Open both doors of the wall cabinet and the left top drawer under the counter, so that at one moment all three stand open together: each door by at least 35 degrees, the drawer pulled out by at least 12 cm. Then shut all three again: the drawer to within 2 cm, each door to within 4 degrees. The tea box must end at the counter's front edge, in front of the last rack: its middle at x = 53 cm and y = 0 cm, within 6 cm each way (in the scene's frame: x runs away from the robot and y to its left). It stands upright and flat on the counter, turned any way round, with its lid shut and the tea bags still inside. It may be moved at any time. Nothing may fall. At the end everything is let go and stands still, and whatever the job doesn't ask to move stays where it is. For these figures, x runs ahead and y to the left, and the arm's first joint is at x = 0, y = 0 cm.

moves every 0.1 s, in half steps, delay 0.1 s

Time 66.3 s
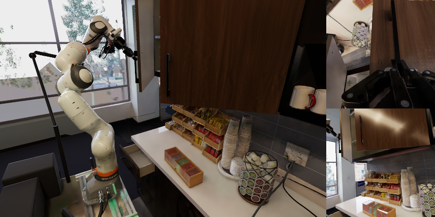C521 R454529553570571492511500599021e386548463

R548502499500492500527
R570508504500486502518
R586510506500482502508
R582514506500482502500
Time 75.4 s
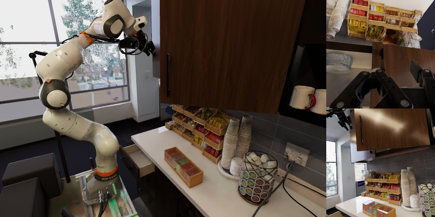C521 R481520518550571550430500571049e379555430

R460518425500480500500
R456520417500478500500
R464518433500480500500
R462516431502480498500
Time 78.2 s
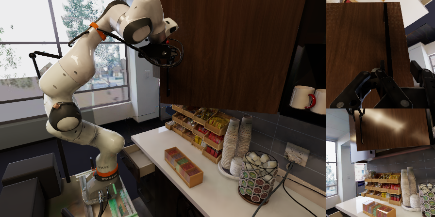C521 R500528473520571568405497531049e399558406

R527510551500504494500
R527506555500506496500
R534504571502512498500
R542504587502516498500
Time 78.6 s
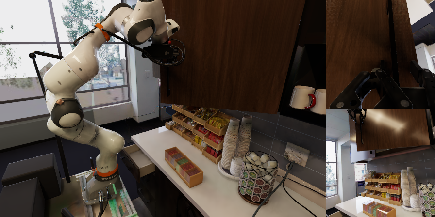C521 R503528480523571567406499533049e400556409

R544504587500518498500
R548506591500520500500
R550506589500522500500
R550506583500522500500
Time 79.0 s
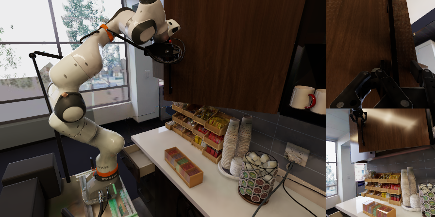C521 R508527492528571565408500540049e401554413

R554508583500522500500
R556508585500524498500
R556510579500522498500
R560510579500522498500
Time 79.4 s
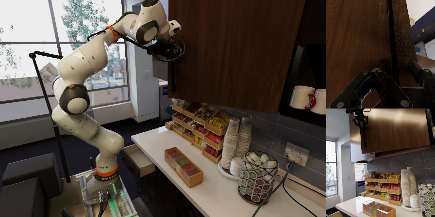C521 R514527506535571561413499550049e403549421

R564510577500524498500
R564508571500522498500
R570504570498524498500
R574502570498524498500
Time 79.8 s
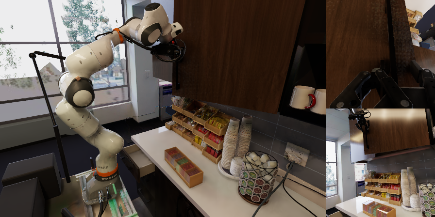C521 R520528516539571559418498557049e406546427

R572498566498524498500
R578498566498524496500
R582498566498524496500
R575496558498522496500
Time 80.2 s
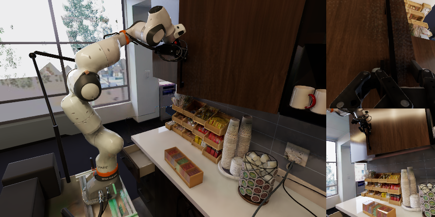C521 R528529527545571555424498565049e411544436

R579496558498522496500
R583494560498524496500
R573494548498520496500
R577492550498520496500
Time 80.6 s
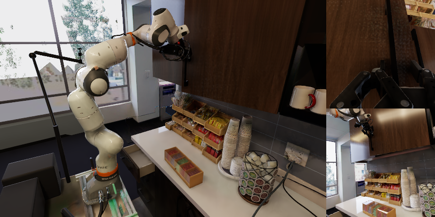C521 R537529536549571550430498572049e417542445

R581492550498520496500
R583490550498522496500
R585490554498522496500
R581492548498520494500
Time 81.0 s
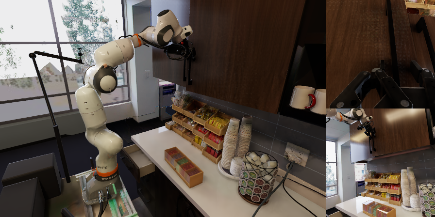C521 R546529543553571546437498577049e424542454

R575492542498518496500
R565490533498514496500
R557490527498512496500
R532490509496510496500
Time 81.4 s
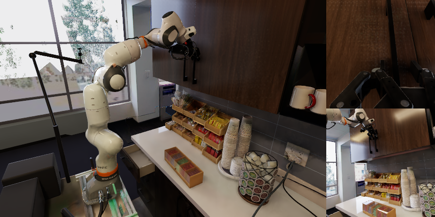C521 R554530550557571542443498582049e431543462

R512492496496508498500
R475492473496504498500
R447490455
R445494455
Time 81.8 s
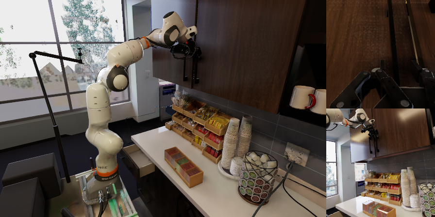C521 R556528551559571540445499584049e433544464

R429502446
R419510440
R409516436
R423518446
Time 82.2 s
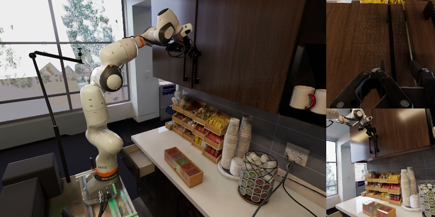C521 R548526545559570539445499584049e426542458

R421518446
R427520448
R433522449
R439522453
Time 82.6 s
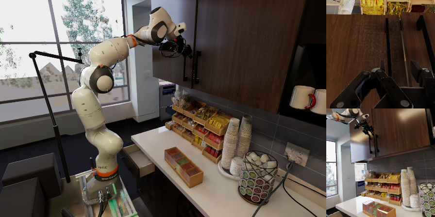C521 R538525539559570540445499584049e418542450

R447520459
R463520469
R469520473
R473518477
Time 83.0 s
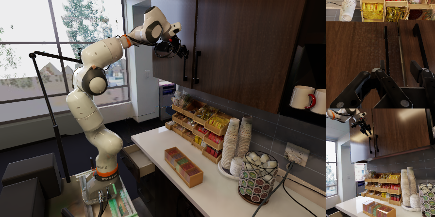C521 R532525535559570540445498583049e413542444

R475518477
R475516477
R475514477
R475514477
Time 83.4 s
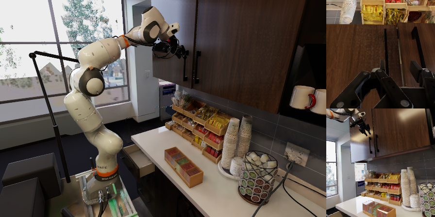C521 R529526533558571540445498583049e410542442

R480514478
R484516480
R490516484
R494516486
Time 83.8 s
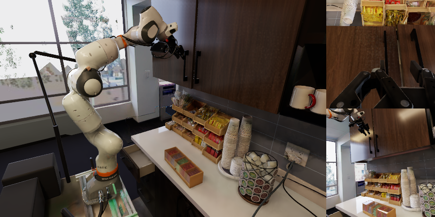C521 R527526532558570540445498583049e409543440

R496514488
R496514490
R496510492
R496506494
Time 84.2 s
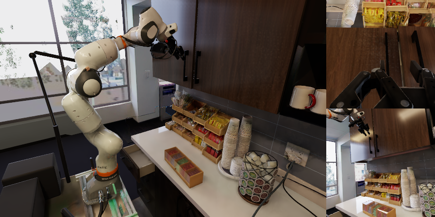C521 R527527531559571539445499584049e408543440

R498502496
hold
hold
hold
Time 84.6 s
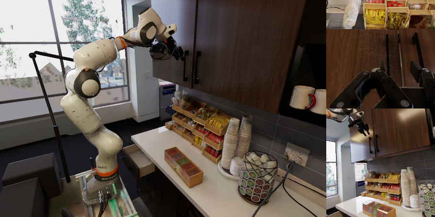C521 R526528530559571538445500584049e407543439

R502498504
R502498504
R502498504
R504498502
R504498502
R504498502
R504500502
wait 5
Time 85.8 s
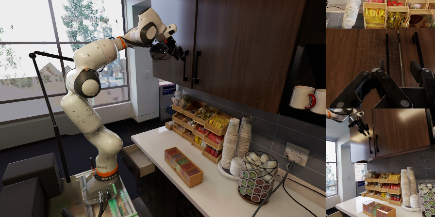C521 R526528530559571538445500584049e408543440

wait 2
R500508510498500500500e504498504
R501538538490500504500e516496516
R498586584480498508500e533492535
R489644636466494511500e553488561
R474702683452490513500e572490588
R477660643462492511500e558492575
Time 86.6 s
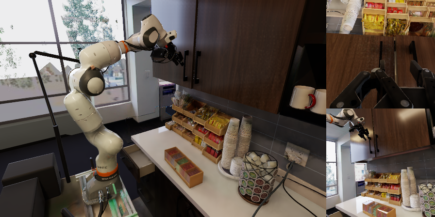C521 R526541542557576532444507583049e411542444

R460690657454490509500e564498595
R432724670446488505500e565506617
R437674627456490503500e548508591
R403720652448486499500e549518621
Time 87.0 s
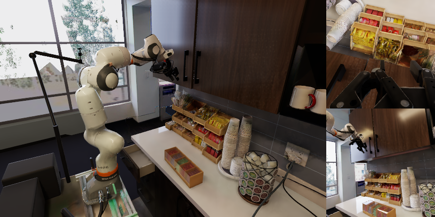C521 R520572567552584516439523576049e420542458

R369760657440478491500e541534645
R393702614452482491500e529530613
R353744623446476485500e521546640
R402658572464484489500e510536598
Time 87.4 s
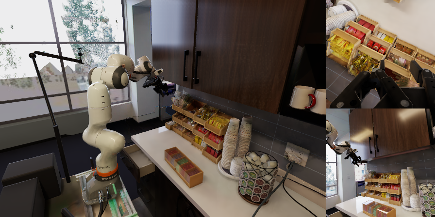C521 R502608589554584499433544560049e426546476

R356706577456474481500e497554622
R306754576449464473500e479578645
R339700556459470477500e479564615
R299740547459462473500e461588631
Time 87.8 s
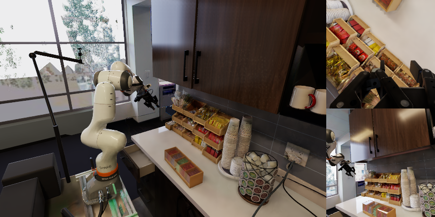C521 R475647603563577489430563534049e425555495

R373652525474474481500e470564587
R336684512471464475500e454582595
R298718493471452471500e434604602
R336668488477462477500e444584577
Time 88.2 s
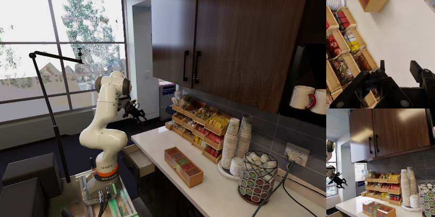C521 R450678606573568493433573511049e419567511

R307694464479456476500e426602580
R305696446481452476500e416612570
R359636459488464482500e437584547
R353644439490460482500e427592542
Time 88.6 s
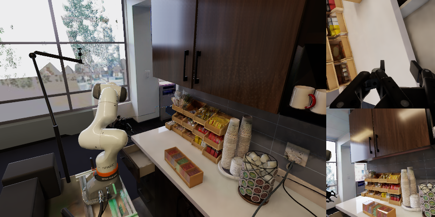C521 R420709599579561505440579487049e410581522

R358636431492460484500e429590534
R362632423492460486500e429590526
R380614423494466488500e434580519
R419576444498476490500e450558511
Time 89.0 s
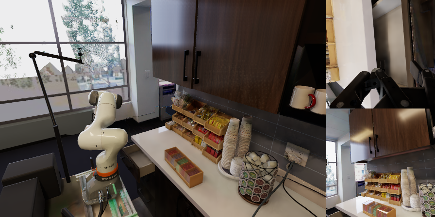C521 R401728589579559516446580474049e401593527

R459532475500486492500e472532505
R488500498502494494500
R502484510502498494500
R504480512
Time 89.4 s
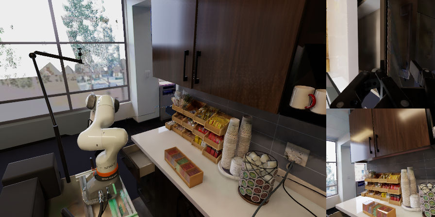C521 R393737583579558522450581469049e396599528

R502482508
R500482506
R498484504
R498488504
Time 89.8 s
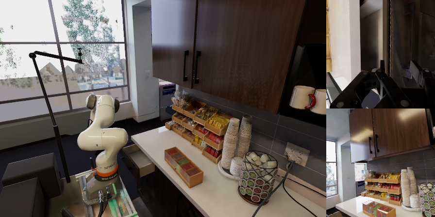C521 R394736584579557522451581469049e396599528

R498492502
R500494502
hold
hold
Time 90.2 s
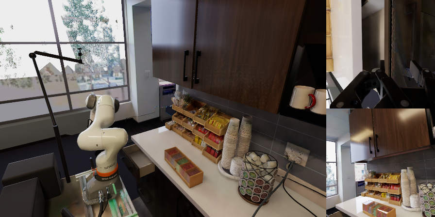C521 R394735584580556522451582470049e396599528

hold
hold
hold
hold
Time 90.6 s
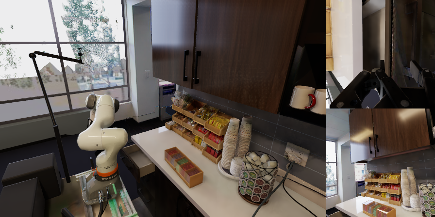C521 R393735584580556523452582469049e396600528

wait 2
R502518500502500496500
R502536504504500494500
R500566508508500490500
R496594512510500486500
R494596514512502486500
R498606516514504486500
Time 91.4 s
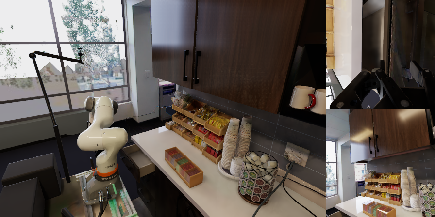C521 R394741585583550525458585469049e392607528

R502610520516504486500
R504602522514504488500
R521596524514504490500
R535588525512506494500
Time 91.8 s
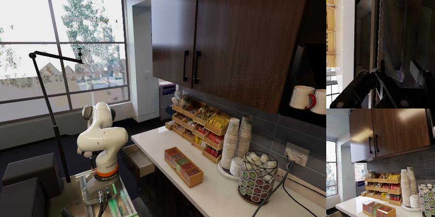C521 R395752586585544527463589472049e387619529

R549574527510506496500
R557562527508506500500
R551550525506504502500
R545542523504504504500
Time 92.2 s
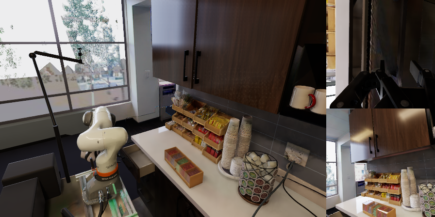C521 R401759590588539528467591475049e387629529

R536536521504502506500
R532532521502502506500
R532532521502502508500
R535530523500502508500
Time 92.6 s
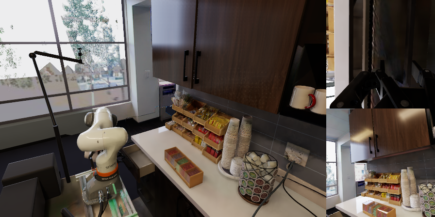C521 R407760593588539528467592476049e389630529

R545530529500502506500
R557528535
R569528544
R579528548
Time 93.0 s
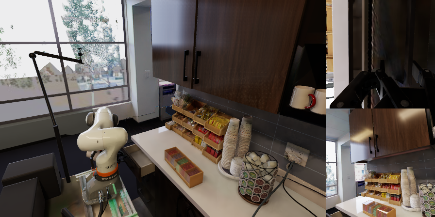C521 R411761595588539528466591477049e391630530

R585528554
R589528556
R587528556
R585528554
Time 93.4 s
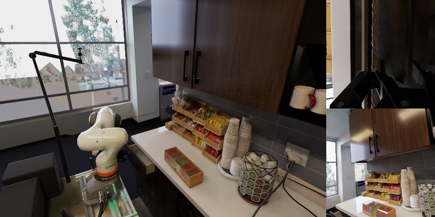C521 R422761603588540528466591477049e397631532

R579528550
R571528544
R555528533
R547528529e516532500
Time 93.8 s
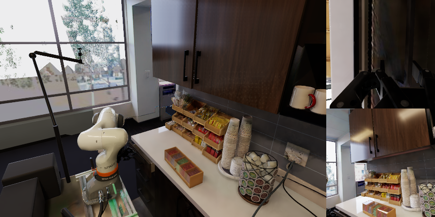C521 R431761609588540527466591477049e401632532

R539528523e512530498
R534528521
R528528517
R526528515
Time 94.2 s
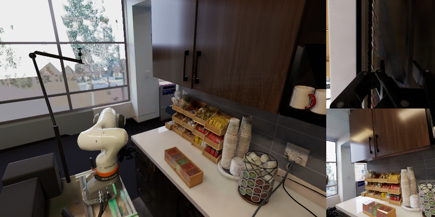C521 R436761612588539528466591477049e402633533

R524528515
R526528515
R528528515500502506500
R528528513498502506500
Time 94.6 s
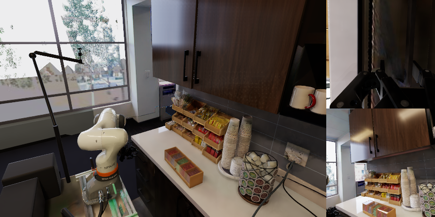C521 R438761613588539529467592477049e403634532

R524528509498502506500
R520528508498502506500
R516528504
R514528504
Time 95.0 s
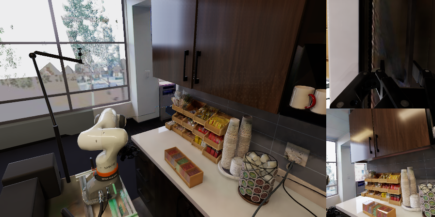C521 R439761614587539529467591477049e403635533

R514528504
R514526502
R512522500
R510516498
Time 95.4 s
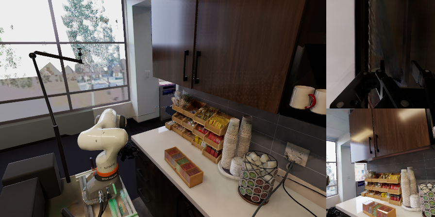C521 R440762615587540528465591477049e404636532

R506514498
R504510498
R504508498
R502506498
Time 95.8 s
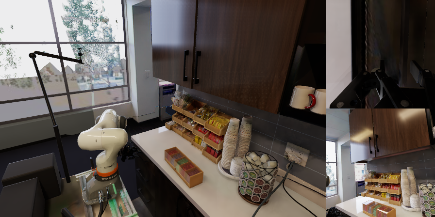C521 R440763615587541528465591477049e405637532

R502504498
hold
hold
R484494492500502500539
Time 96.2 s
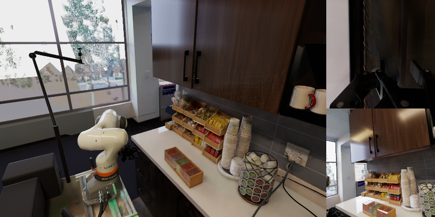C521 R441764615587541528464591477049e405637532

R466486485500502500539
R439474475500502500536
R417460468500500498527
R411450462500500498517
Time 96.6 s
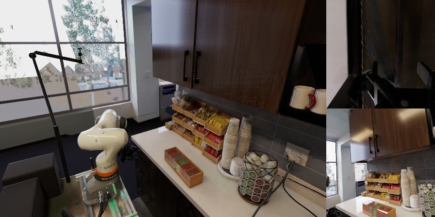C521 R438764615586542528463590477076e404637532

R413420456500500496507
R423394452
R443388453
R457392455
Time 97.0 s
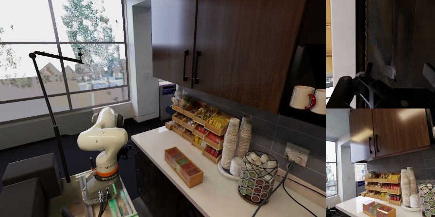C521 R426756612586542528464590475088e399630532

R475418459
R485444460
R491464462
R491474464
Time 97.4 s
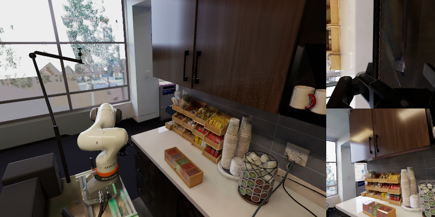C521 R423749611586542528464590475088e398621532

R491482468
R493488474
R496496480
R500502488
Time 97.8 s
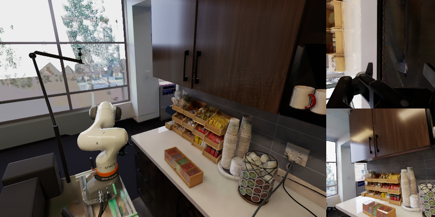C521 R422745608587541528465591477088e397618532

R502506496
R502506502
R502504504
R502504506
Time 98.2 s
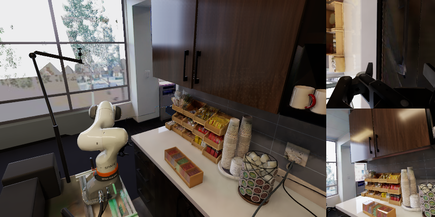C521 R422745607587541528465591477088e397617532

R502504506
R502504506
R502504506
R502504506
R502504504
R500504504
R500506502
R500506502
R500506502
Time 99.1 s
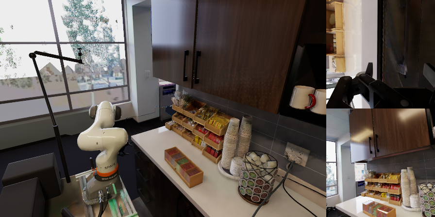C521 R422745607587541528465591477088e397617532

R500504500
hold
hold
hold
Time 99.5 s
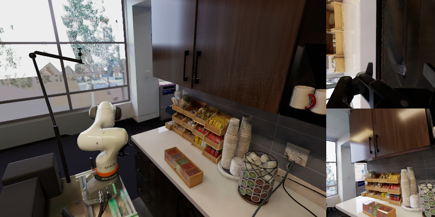C521 R422746607587541528465591477088e397618532

hold
hold
hold
hold
hold
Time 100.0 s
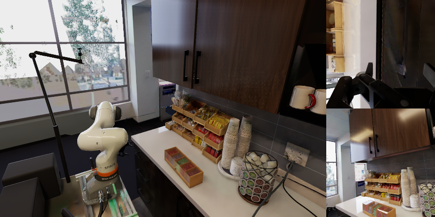C521 R422746607587541528465591477088e397618532

hold
hold
hold
hold
